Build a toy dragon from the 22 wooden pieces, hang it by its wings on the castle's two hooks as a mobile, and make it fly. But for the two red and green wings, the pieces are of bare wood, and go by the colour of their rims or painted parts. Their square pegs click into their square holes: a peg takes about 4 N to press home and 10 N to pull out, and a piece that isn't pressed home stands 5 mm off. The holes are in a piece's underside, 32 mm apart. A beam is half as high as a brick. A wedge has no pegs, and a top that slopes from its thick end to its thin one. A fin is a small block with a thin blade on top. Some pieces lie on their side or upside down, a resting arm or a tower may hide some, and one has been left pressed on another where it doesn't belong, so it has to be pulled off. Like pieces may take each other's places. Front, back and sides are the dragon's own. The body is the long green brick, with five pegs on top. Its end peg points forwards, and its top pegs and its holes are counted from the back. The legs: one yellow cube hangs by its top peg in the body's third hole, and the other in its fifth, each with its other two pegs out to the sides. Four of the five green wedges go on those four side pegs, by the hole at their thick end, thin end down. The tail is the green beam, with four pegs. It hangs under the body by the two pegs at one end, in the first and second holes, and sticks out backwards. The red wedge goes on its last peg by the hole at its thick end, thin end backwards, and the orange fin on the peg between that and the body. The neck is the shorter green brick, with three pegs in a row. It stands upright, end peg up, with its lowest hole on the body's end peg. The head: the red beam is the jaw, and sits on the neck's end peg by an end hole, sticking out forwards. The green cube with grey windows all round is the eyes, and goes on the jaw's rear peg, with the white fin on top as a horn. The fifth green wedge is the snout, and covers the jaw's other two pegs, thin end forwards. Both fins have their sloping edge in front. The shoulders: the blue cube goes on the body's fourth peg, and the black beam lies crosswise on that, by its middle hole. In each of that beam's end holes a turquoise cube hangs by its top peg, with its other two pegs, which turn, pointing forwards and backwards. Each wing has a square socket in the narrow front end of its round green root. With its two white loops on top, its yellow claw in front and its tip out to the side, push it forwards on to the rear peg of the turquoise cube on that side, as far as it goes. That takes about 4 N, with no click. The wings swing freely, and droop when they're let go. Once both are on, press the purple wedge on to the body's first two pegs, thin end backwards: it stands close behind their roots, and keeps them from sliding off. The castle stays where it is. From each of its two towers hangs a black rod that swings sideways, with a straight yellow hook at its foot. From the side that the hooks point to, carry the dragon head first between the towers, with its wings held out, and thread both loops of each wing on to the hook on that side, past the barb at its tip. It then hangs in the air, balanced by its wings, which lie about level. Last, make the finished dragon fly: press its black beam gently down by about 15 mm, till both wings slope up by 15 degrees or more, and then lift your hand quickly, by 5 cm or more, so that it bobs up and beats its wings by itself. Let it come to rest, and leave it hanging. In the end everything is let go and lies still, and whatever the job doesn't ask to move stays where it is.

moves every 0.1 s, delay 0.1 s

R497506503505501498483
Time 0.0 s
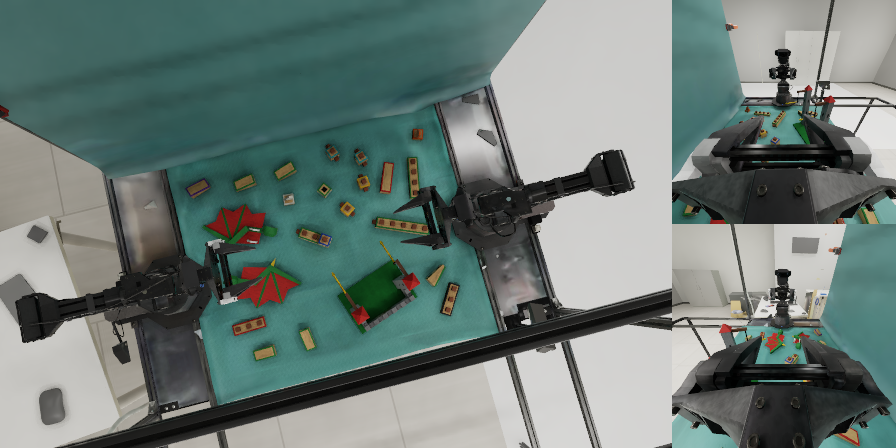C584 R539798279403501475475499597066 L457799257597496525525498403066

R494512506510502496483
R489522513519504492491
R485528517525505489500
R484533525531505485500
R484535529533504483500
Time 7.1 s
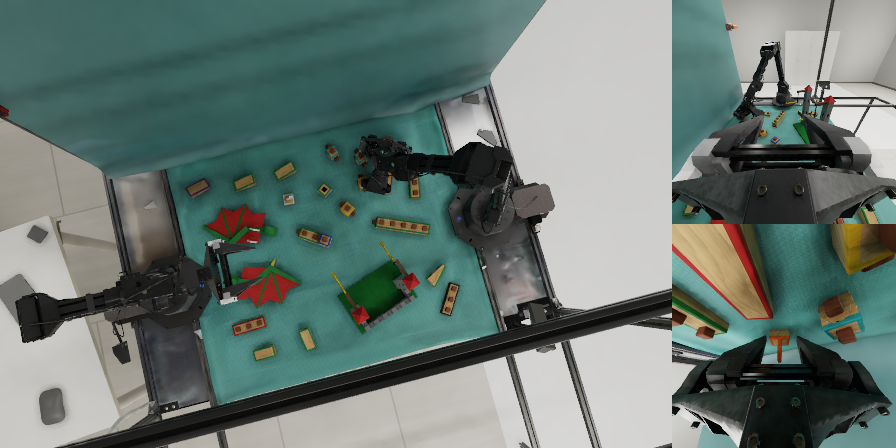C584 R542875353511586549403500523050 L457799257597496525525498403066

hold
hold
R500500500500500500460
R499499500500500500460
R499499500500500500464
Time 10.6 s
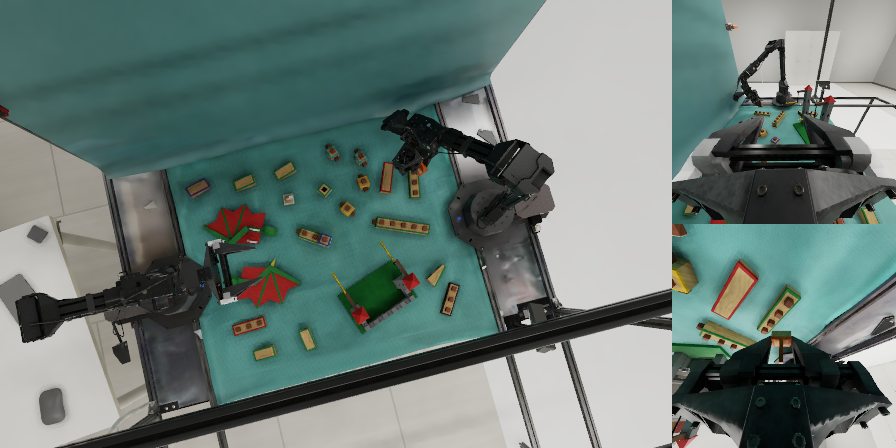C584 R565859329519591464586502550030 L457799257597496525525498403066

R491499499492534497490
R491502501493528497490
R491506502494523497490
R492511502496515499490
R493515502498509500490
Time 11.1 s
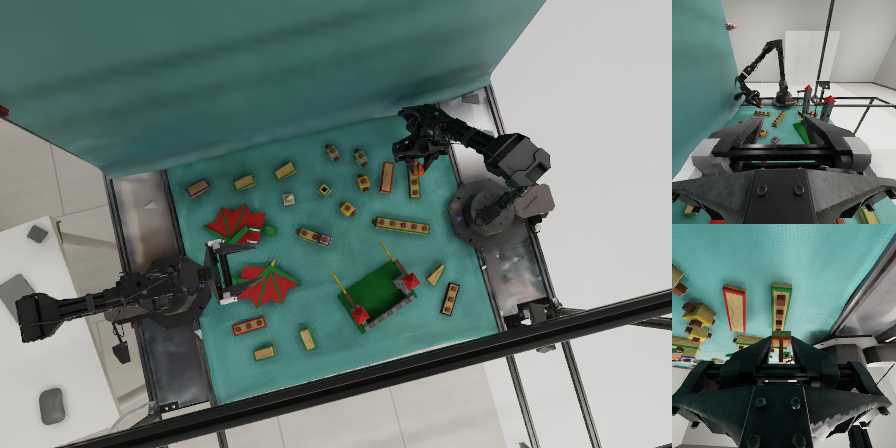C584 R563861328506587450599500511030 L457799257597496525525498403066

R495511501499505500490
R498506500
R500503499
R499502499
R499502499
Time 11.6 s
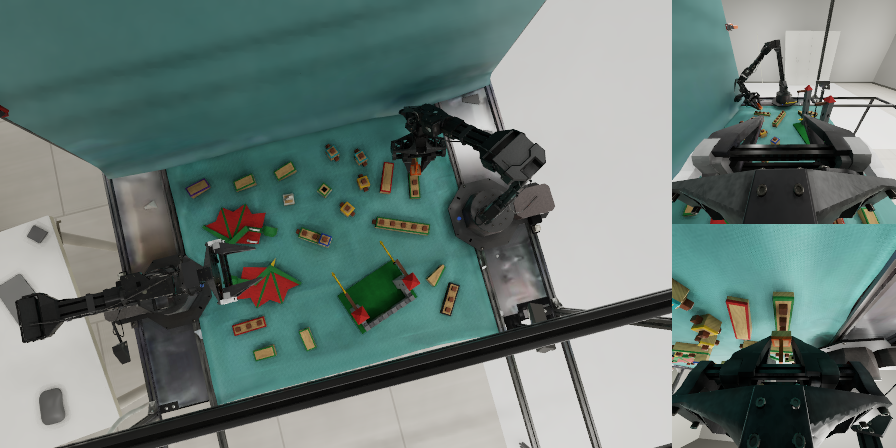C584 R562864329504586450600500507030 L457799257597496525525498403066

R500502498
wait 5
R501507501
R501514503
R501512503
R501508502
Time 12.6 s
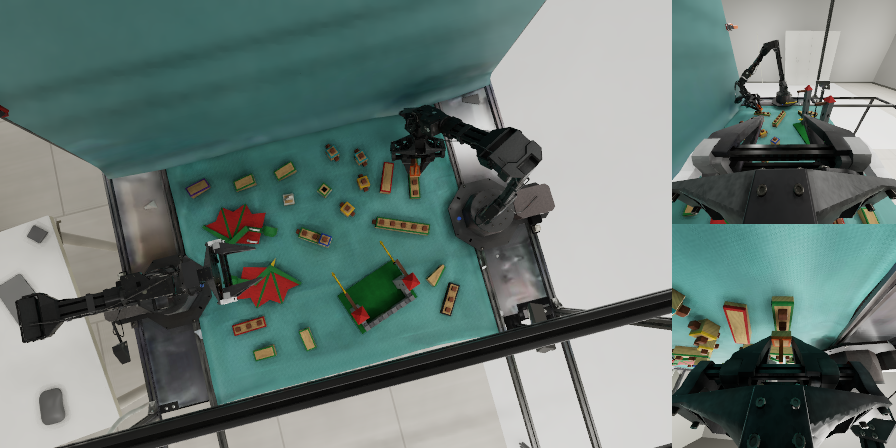C584 R562867329504586450600499506030 L457799257597496525525498403066

R501503501
hold
hold
hold
hold
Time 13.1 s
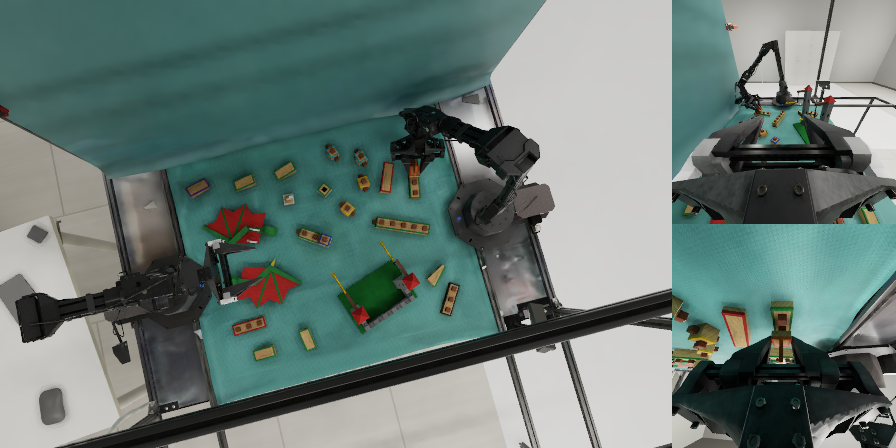C584 R562868329504586450600499506030 L457799257597496525525498403066

R501500502
hold
hold
hold
hold
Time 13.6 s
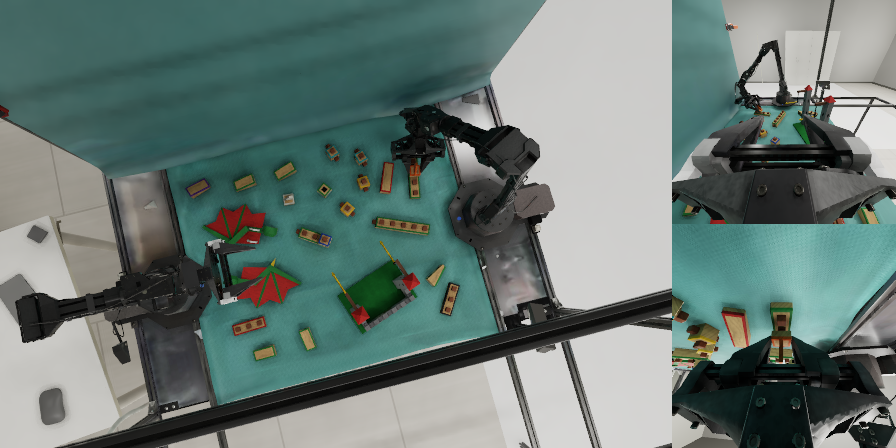C584 R563868329504586449600500507030 L457799257597496525525498403066

R501500500
R501501500
R501503499
R501504500
R501503499
R501502499
hold
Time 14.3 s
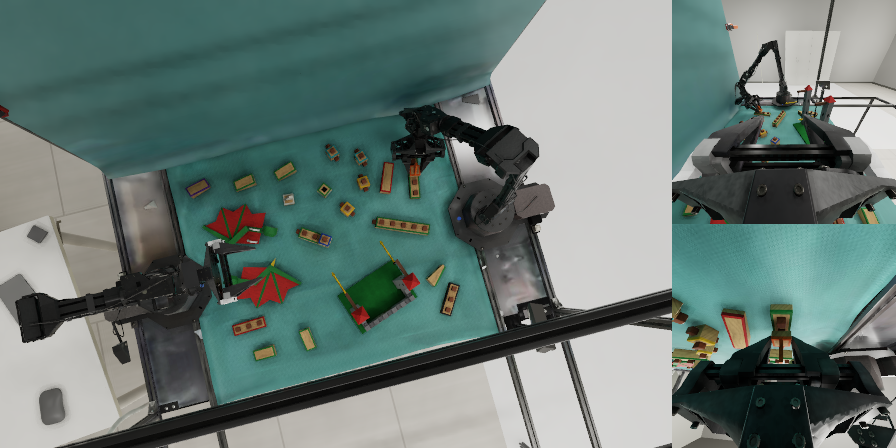C584 R563869330504586450600500507030 L457799257597496525525498403066

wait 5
R500502500
R499504500502500500490
R499507501504500500490
R499508501505500500490
R499507501505500500490
R499506501506500500490
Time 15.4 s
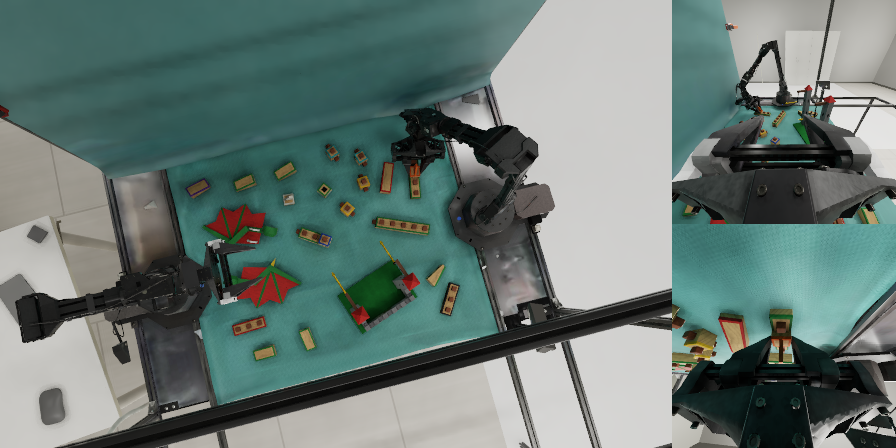C584 R563871330503588452600500506030 L457799257597496525525498403066

R499505502504500500490
R499505502501500499490
R499505502497500499490
R499505501494500499490
R499505501494500499490
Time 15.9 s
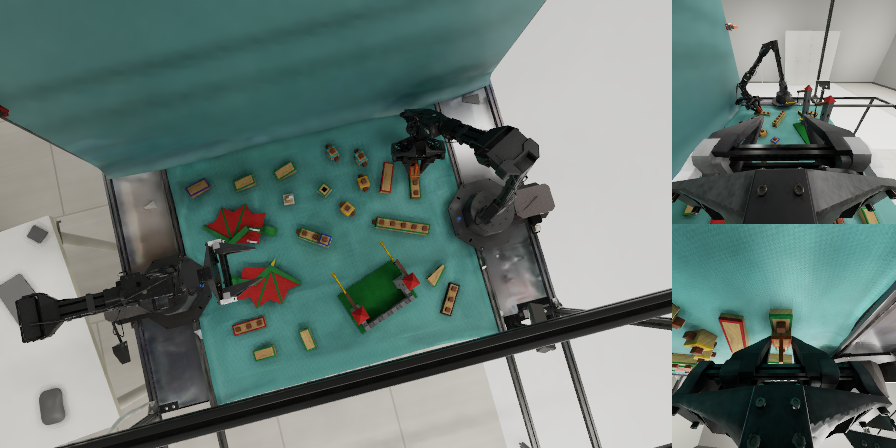C584 R563871330503587451600500506030 L457799257597496525525498403066

R498505501496500499490
R499504501499500499490
R499504501502500499490
R499504501504500500490
R499505501505500500490
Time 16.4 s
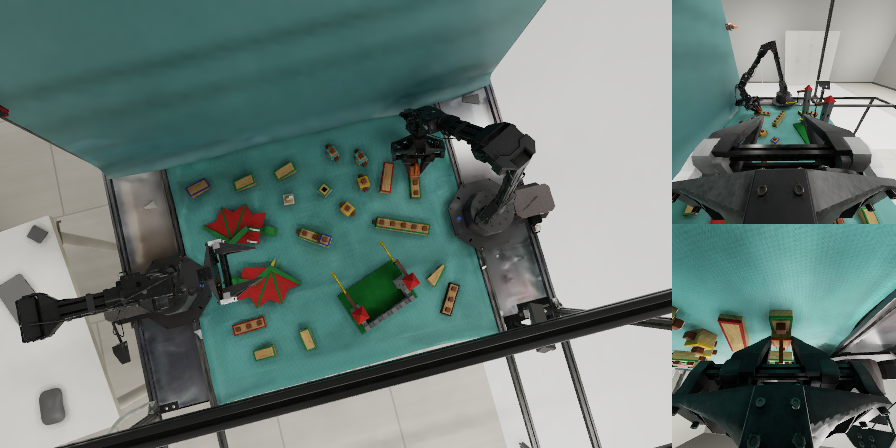C584 R563871329503585448600500506030 L457799257597496525525498403066

R498503501504500500490
R498501500
R498500500
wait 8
R499500499501499499520
R499500499501499499520
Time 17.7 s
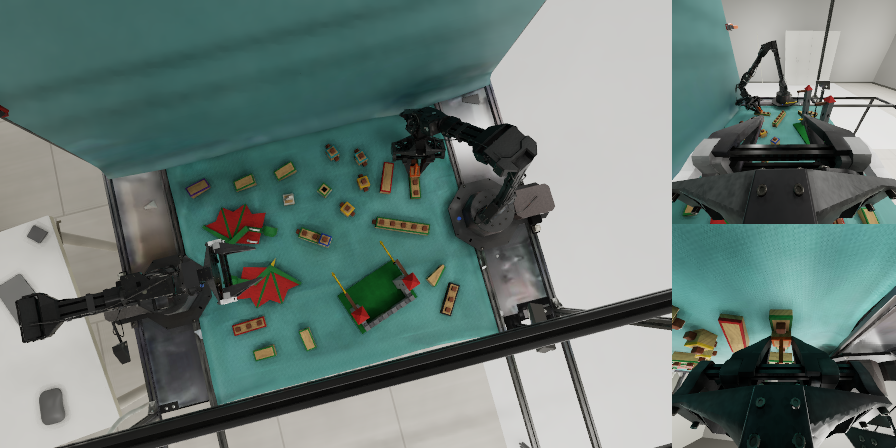C584 R563871330503586450600500506032 L457799257597496525525498403066

R499499500501499500516
R498499499
hold
hold
hold
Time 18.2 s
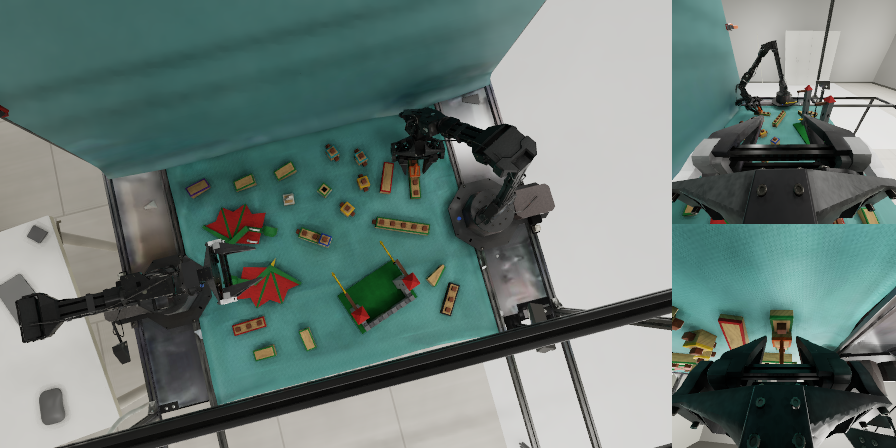C584 R563872329504587451600500507049 L457799257597496525525498403066

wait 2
R499491505
R499483510
R496467514503502499500
R493454517506503497500
R483456506515504495500
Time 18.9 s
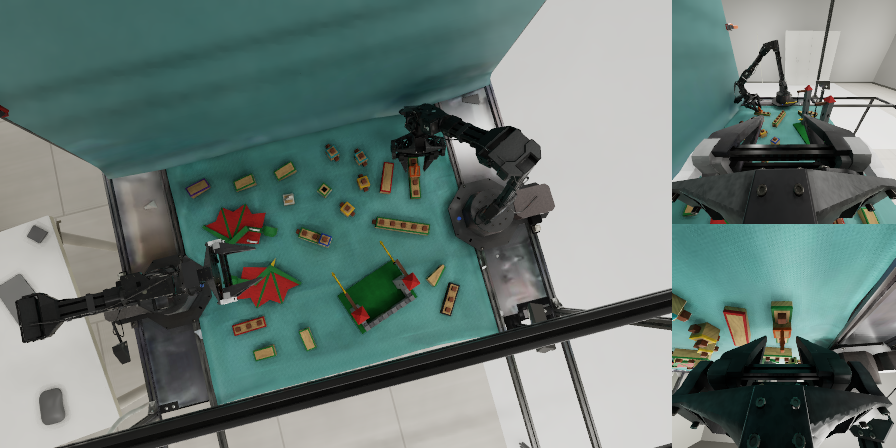C584 R563862332505587452600496505049 L457799257597496525525498403066

R475463493522505492500
R462478483526504495500
R455489482526504499500
R457500481524505504500
R461506480521505507500
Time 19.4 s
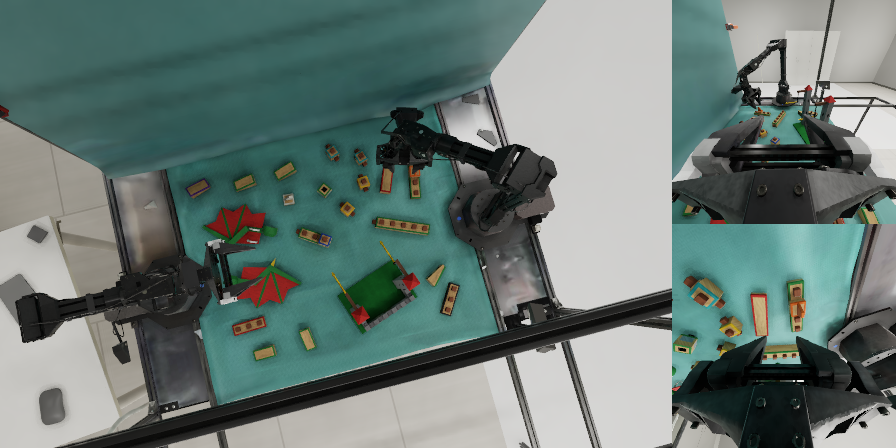C584 R549854325510598483599488490049 L457799257597496525525498403066

R473515482516504509500
R485525484511502507500
R493524491507501505500
R497521496504500503500
R500514499
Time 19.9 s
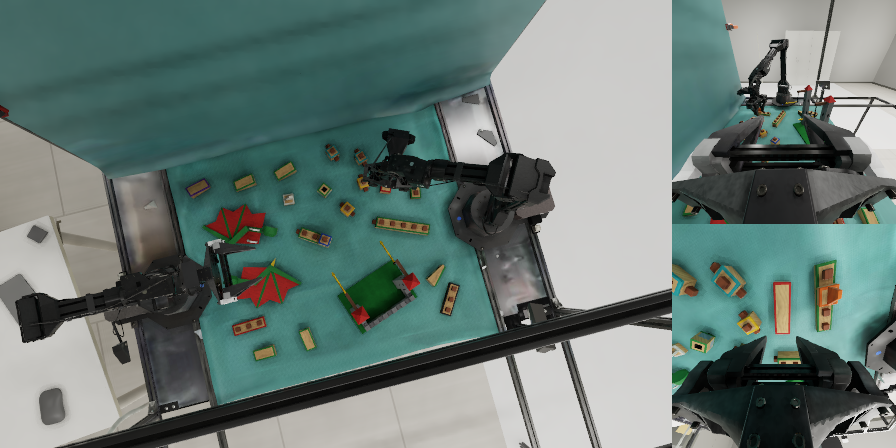C584 R541861318499600499599501485049 L457799257597496525525498403066

R500508501
R501505502
R501504502
R501504501
R501504501
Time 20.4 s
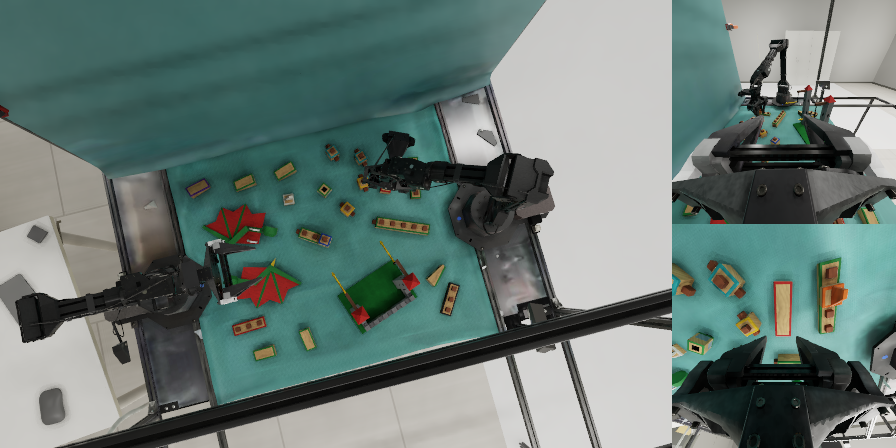C584 R541863318499600500599501485049 L457799257597496525525498403066

R500503501
hold
hold
hold
hold
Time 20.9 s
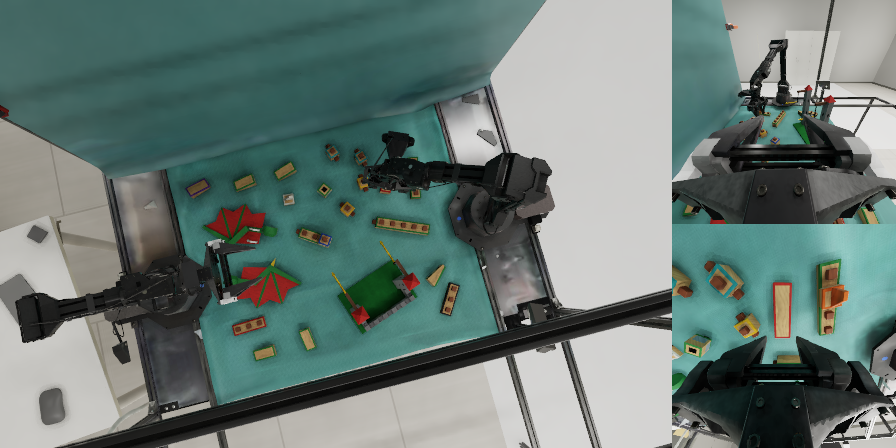C584 R541863318500600500599500485049 L457799257597496525525498403066

R501509501
R502518502
R502523502
R502524502
R502520502
R502516502
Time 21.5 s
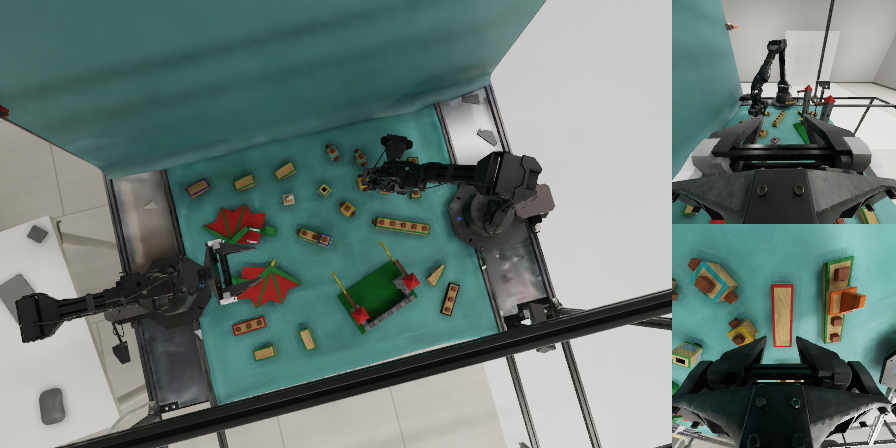C584 R541872318500600500599501485049 L457799257597496525525498403066

R502509502
R502504501
R502501501
R502501501
R502501501
R502501501
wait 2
R500500501500499499460
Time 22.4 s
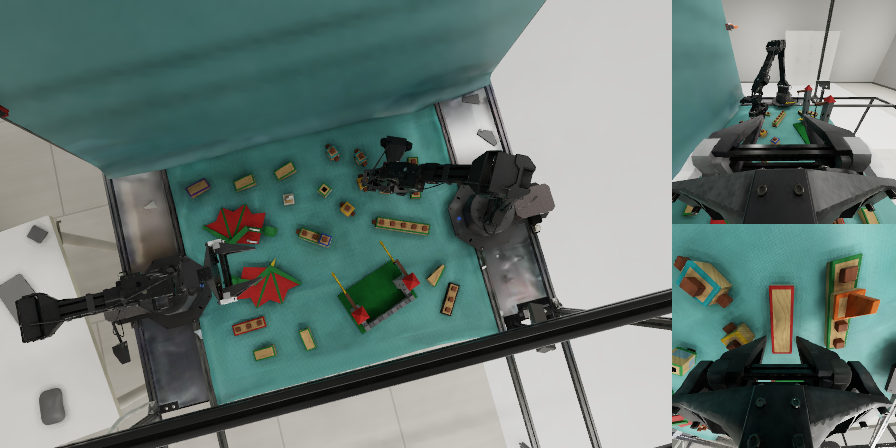C584 R542874318500600500599500485049 L457799257597496525525498403066

R500500501500499499460
R499499500500500500465
R500500500500500500470
R500500501500500500470
R500500500500500500470
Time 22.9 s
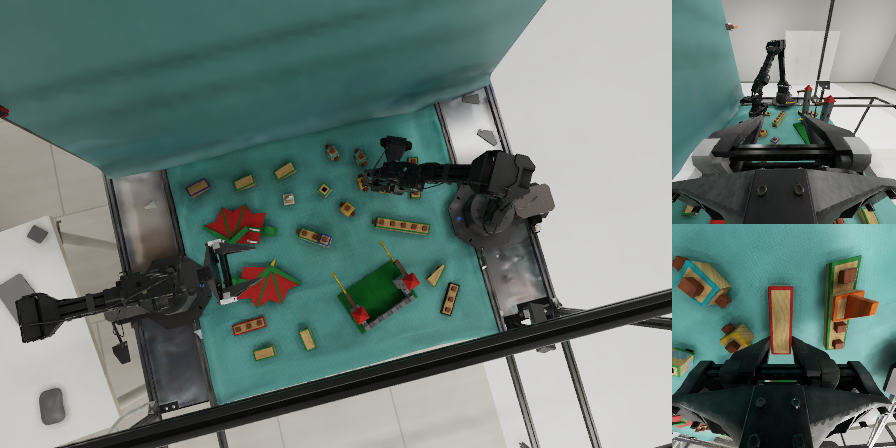C584 R542874318500600500599500486030 L457799257597496525525498403066

R499499500
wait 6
R499490501
R500480501
R505468513500497501490
R511461525500494502490
R525462540500492502490
R535465548501491502490
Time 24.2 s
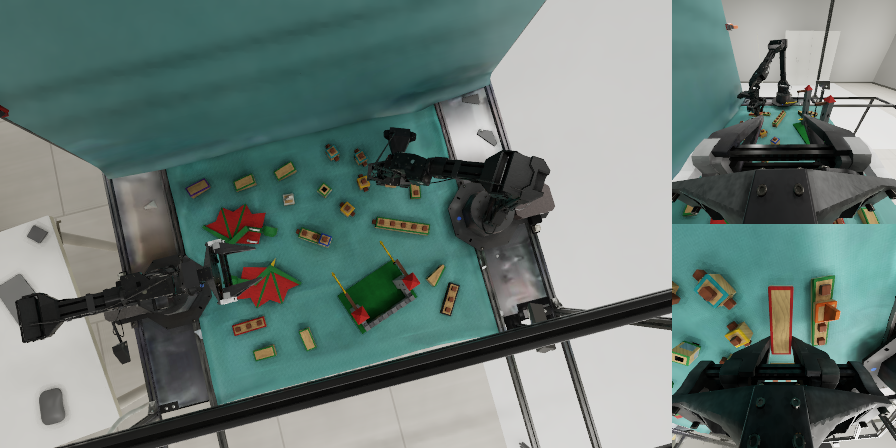C584 R547863325501600499600498493030 L457799257597496525525498403066

R541472545501490501490
R544479538500490500490
R531502522500494500490
R518521510
R505526501
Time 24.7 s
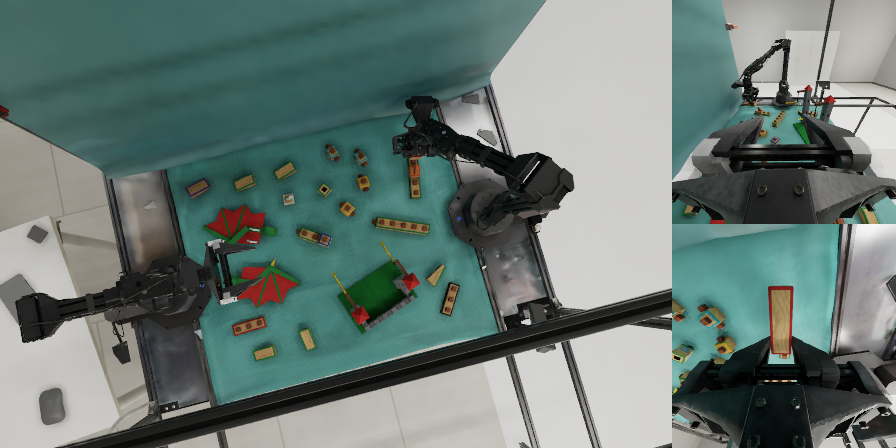C584 R562858341500600500600500504030 L457799257597496525525498403066

R502524498
R501515498
R501508498
R502504498
R502504498
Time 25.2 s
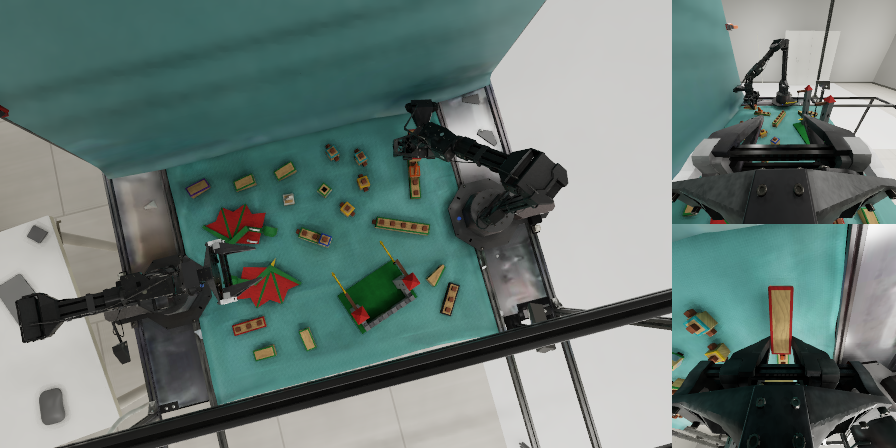C584 R562864341500600500600500504030 L457799257597496525525498403066

R502504498
R501503498
R501502498
hold
hold
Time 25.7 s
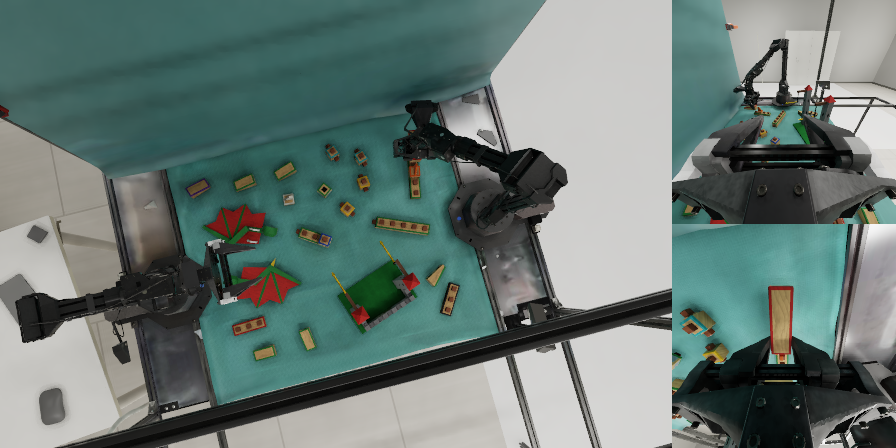C584 R563864340500600500600500505030 L457799257597496525525498403066

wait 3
R499504496
R499509492
R499508492
R499506494
R499503497
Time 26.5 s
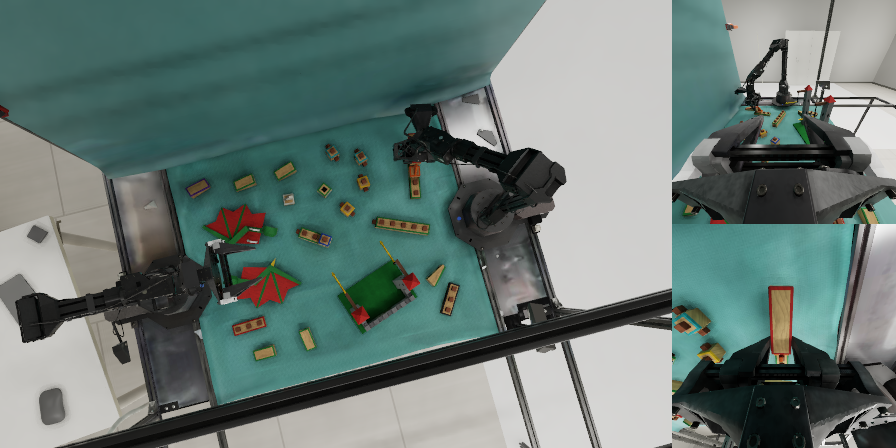C584 R563867339500600500600500506031 L457799257597496525525498403066

R499501498
hold
hold
hold
R499501499
hold
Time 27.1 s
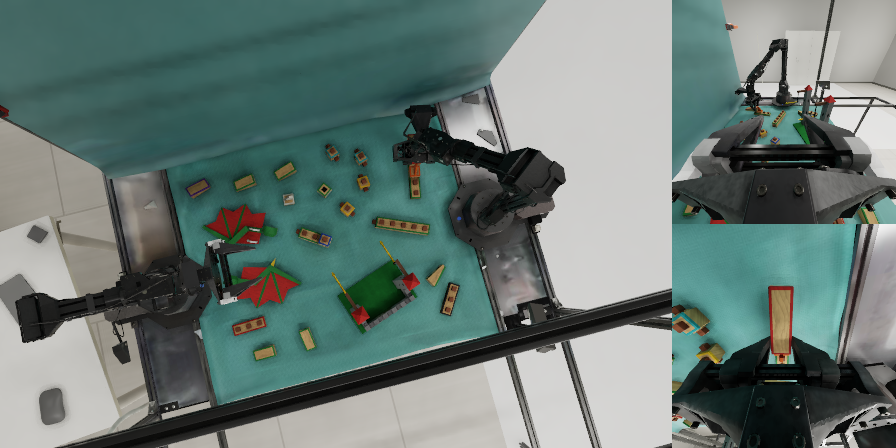C584 R563867338500600500600500505031 L457799257597496525525498403066

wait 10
R501501500
R502502499
R501503499
R500503500
R500503500
hold
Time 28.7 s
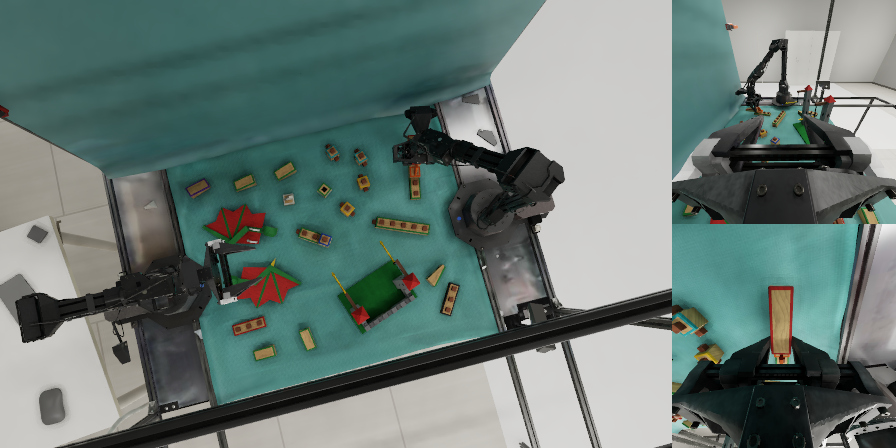C584 R563868338500600500600500505031 L457799257597496525525498403066

hold
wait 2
R501502500500499500490
R500503500
R500504499
R501505499
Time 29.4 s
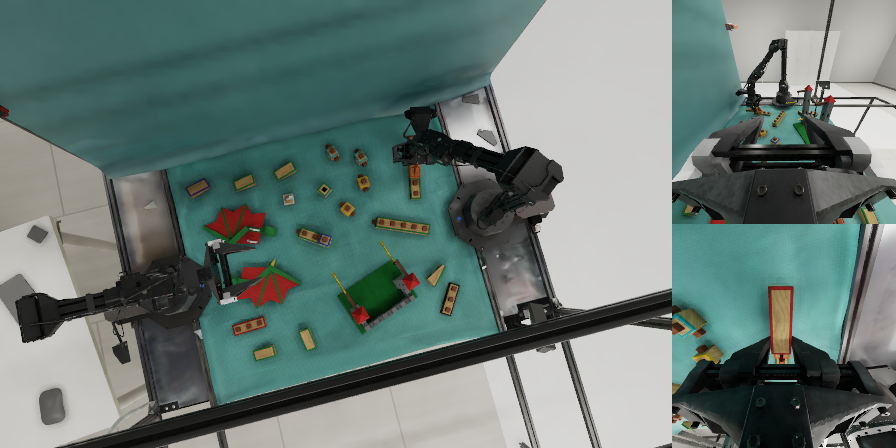C584 R563869338500600500600500505031 L457799257597496525525498403066

R502506498499499499490
R503507498
R503506498
R502505498
R501504499
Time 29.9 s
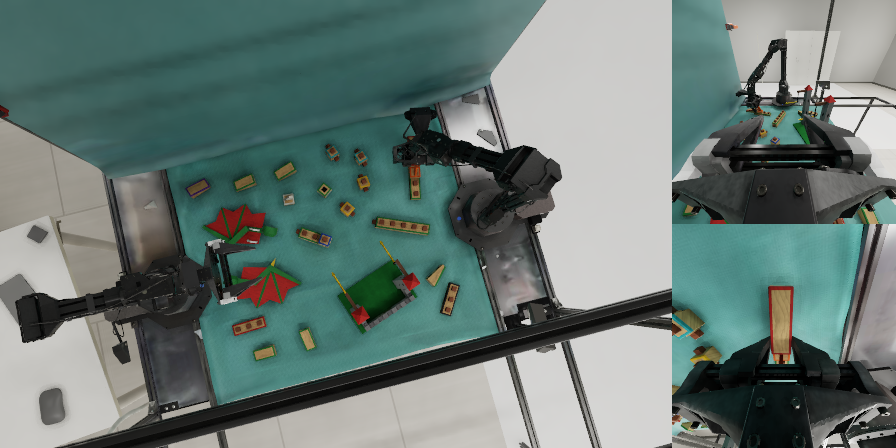C584 R563870338500600500600500505031 L457799257597496525525498403066

R502505499
R500502500
R499501501
R499501501500499500490
R499500501
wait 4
R500500501500499500519 L505500504503499501484
R500500501500499500519 L510500508505499502483
R500500501500499500516 L520502516509498505490
L527499522513498506500
R499490501 L534506525514500508500
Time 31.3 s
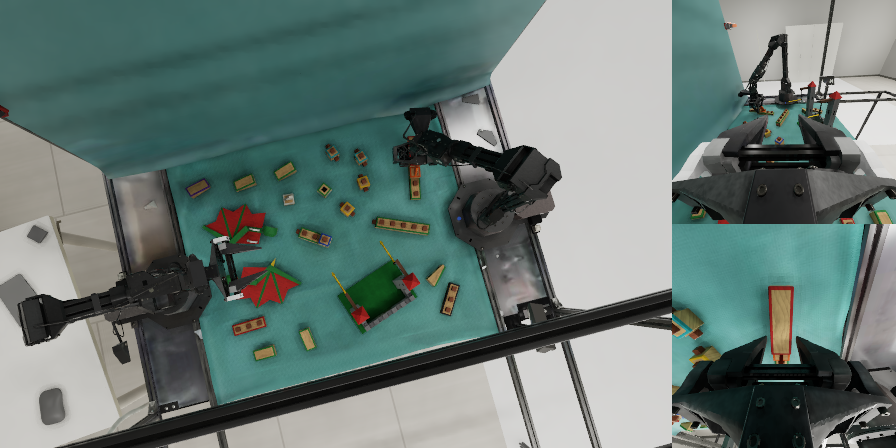C584 R563871338500600499600500506048 L463801261596500527527509404050

R499480500 L537512527514502509500
R492465501500492501500 L537521527512506511500
R484455502500483502500 L536527526510508511500
R477459500500472501500 L531536526508510512500
R473467498499465501500 L528542525505512512500
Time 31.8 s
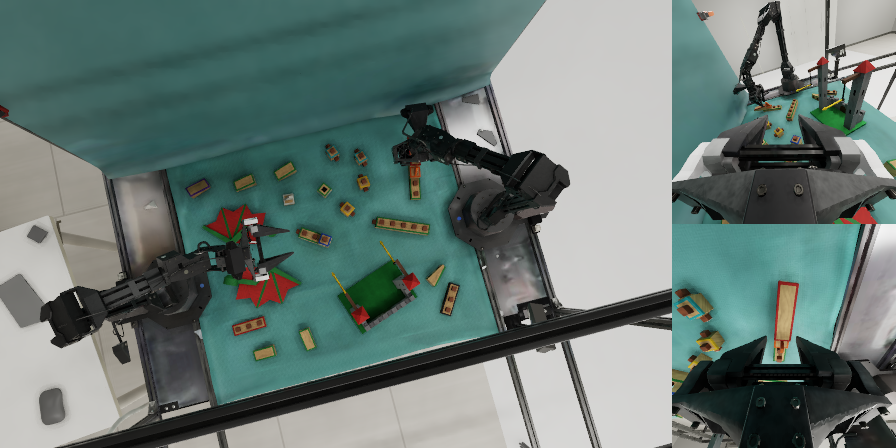C584 R560859337502600497597499525048 L478815273597515519515528405050

R470472496499462501500 L520550524500513513500
R470475495498462501500 L514555522497514514500
R471477493498462501500 L505560518494515514500
R471476492497461501500 L498565516491516515500
R471476491497461501500 L490562511489515513500
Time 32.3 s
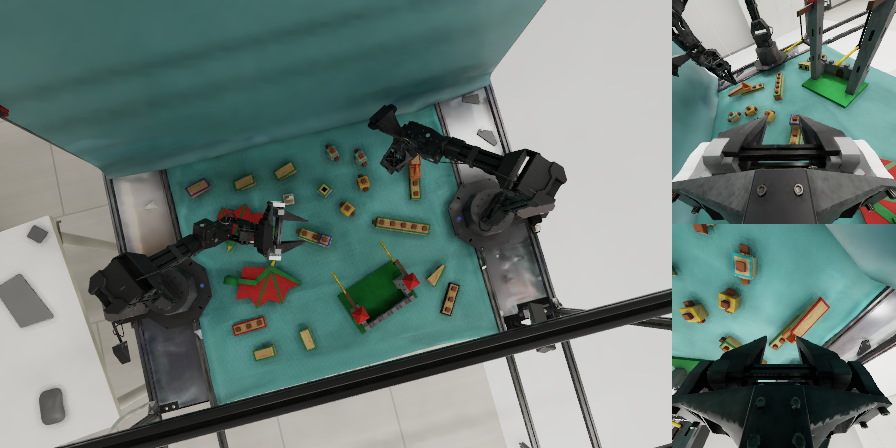C584 R549850334505600495564501577048 L483843281592538495486521403050

R472475490497462502500 L484559508488514512500
R473475488497462502500 L486547503488511509500
R474475486497462502500 L490538500490509507500
R475475484496462502500 L500524497494506504500
R476474484496461502500 L508514497498503501500
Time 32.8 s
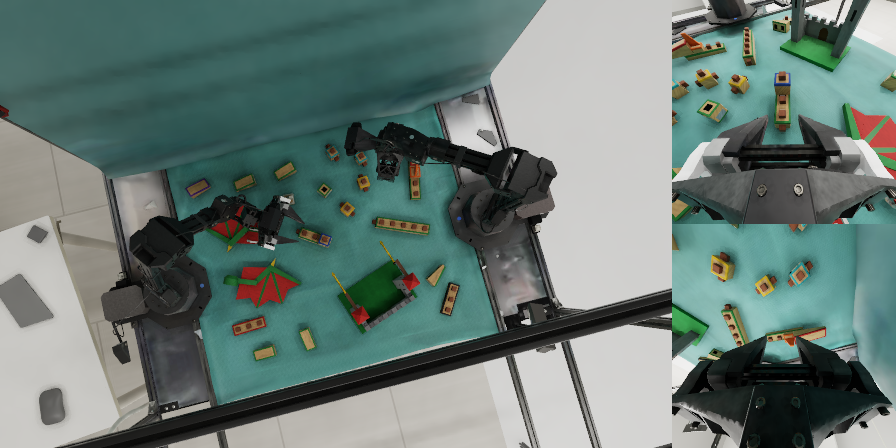C584 R538841328509599493507507600048 L478866281582550473468500405050

R476474484496461503500 L509503498
R477474483495462503500 L507496499
R477476482495462503500 L504493501
R476478481495462503500 L504493502
R472484480495461503500 L504493502
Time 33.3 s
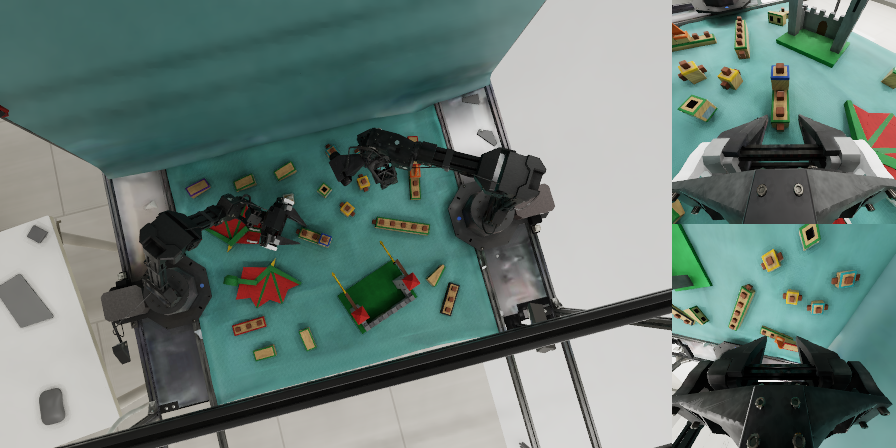C584 R529833320512599491447514584048 L479869281582550471468498405050

R468490480495461503500 L503493502
R466495479494461503500 L502494502
R465497478494462503500 L502494502
R467499477494462503500 L502494501
R467499475493462503500 L501496501
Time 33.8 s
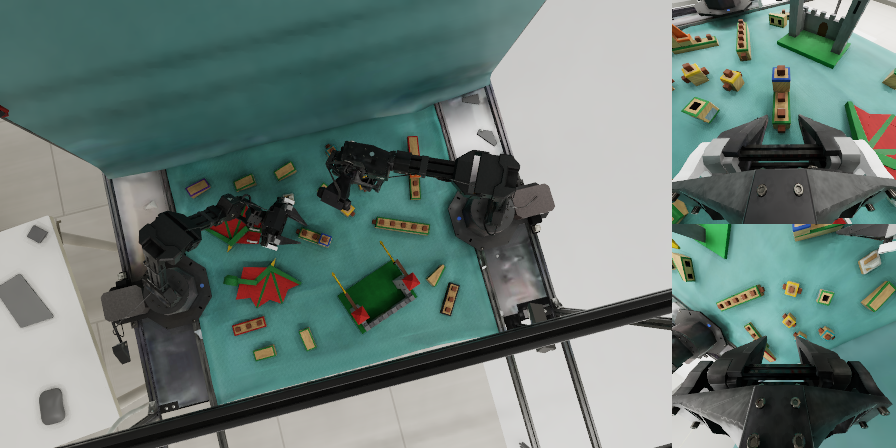C584 R516834311516598491408518535048 L480868281582549472468500405050

R468501473493461503500 L501498500
R470502473493461503500
R472503471492462504500
R473503469492462504500
R474503469492462503500
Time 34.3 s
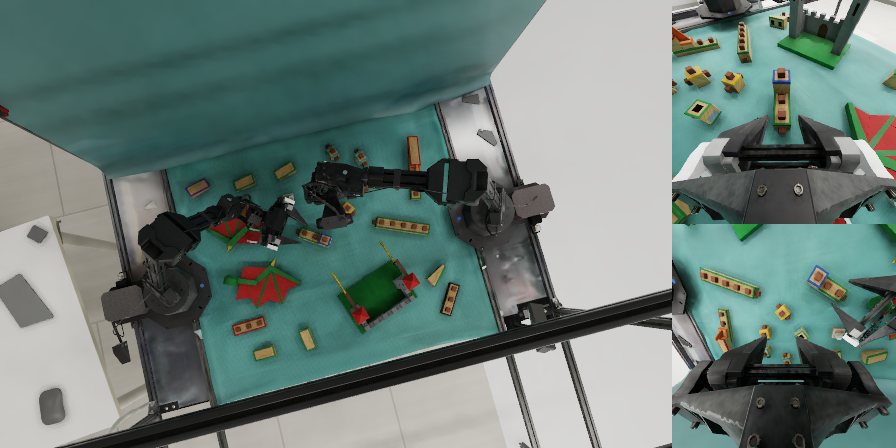C584 R504839300520598491405517473048 L480867281583549472468500405050

R476503467492461503500
R478505466491462503500
R480506465491462503500
R483504467492465503500
R485504469492467503500
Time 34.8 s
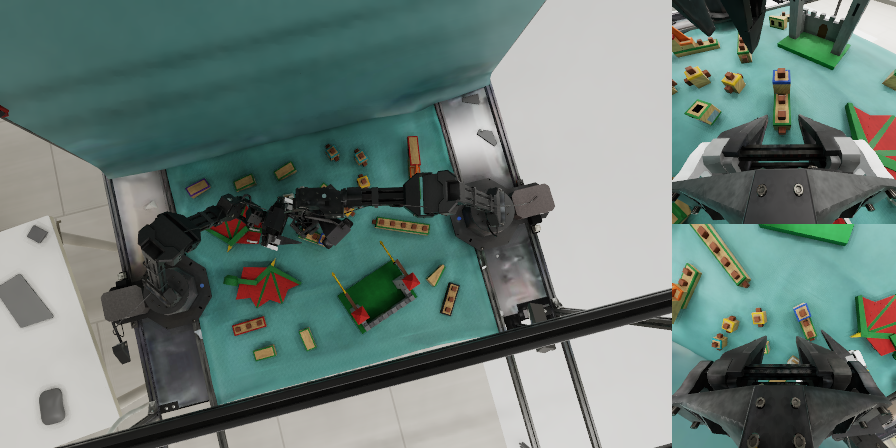C584 R496846286524597492438509422048 L480867281583549472468500405050

R490505474493473502500
R493508478494478502500
R496506485496487503500
R498505490498493503500
R500499495498497502500
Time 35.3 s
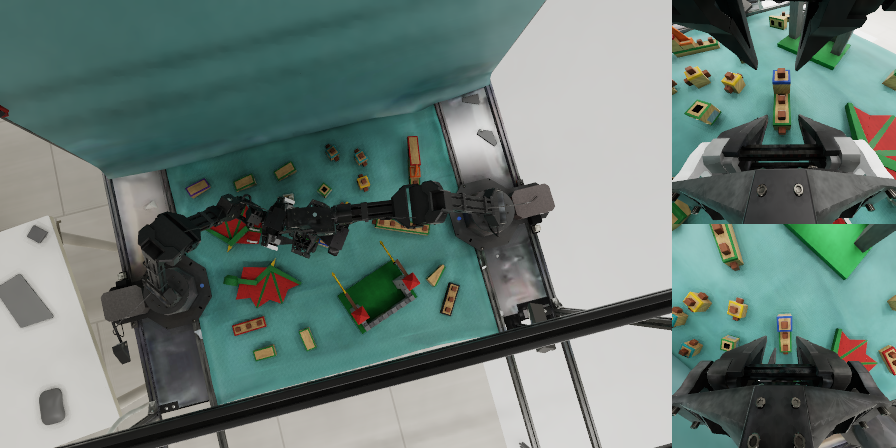C584 R493853278525597493465502406048 L480867281583549472468500405050

R501496497
R501493498
R501492499
R501492499
R501491499
R501491499
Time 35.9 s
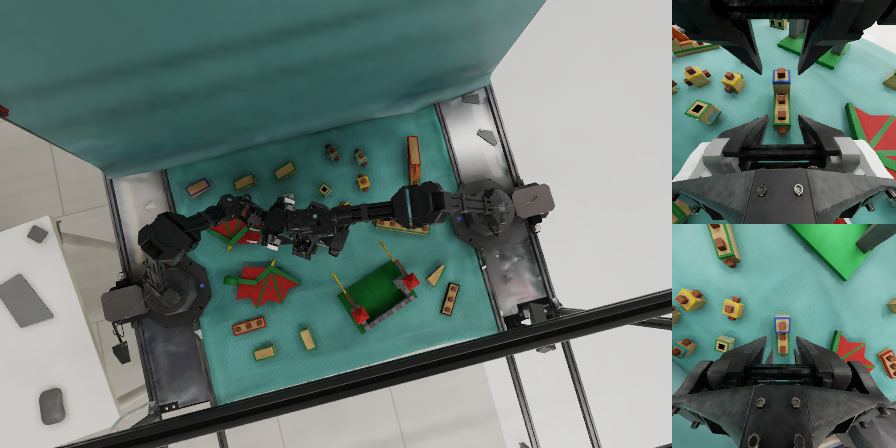C584 R493854277526596492466501406048 L480867281583549472468500405050

R500491499
R500491500
R499493500
R499495500
R499497500
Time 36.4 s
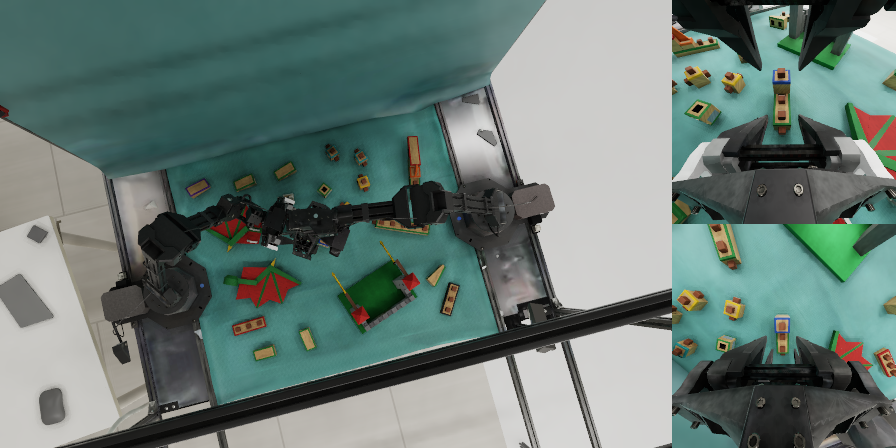C584 R494852277525596492466501406048 L480867281583549472468500405050

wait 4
R503508498 L508503498
R507515496501499500500 L515507495
R508515496 L515507494
R507516496 L514509494
R506516498 L512510497
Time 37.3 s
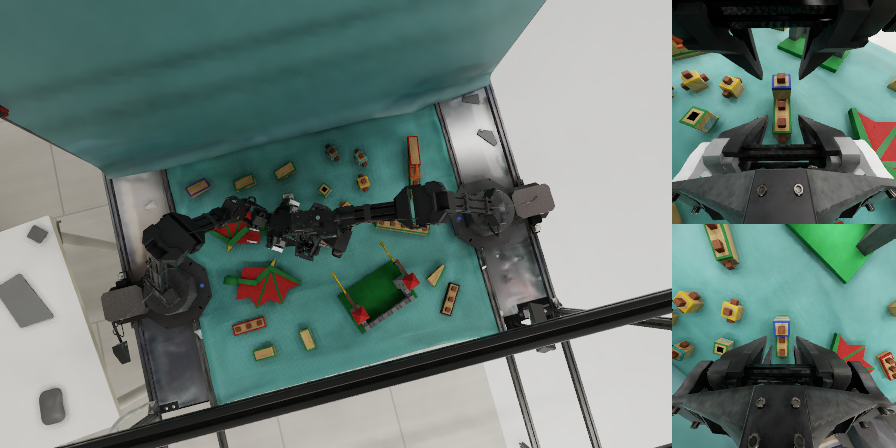C584 R495856276524597492466501406048 L484868280583549472468501405050

R506516498 L512510497
R505514499 L510509497
R504510498 L507507497
R504509498 L506506498
R505510498 L506507498
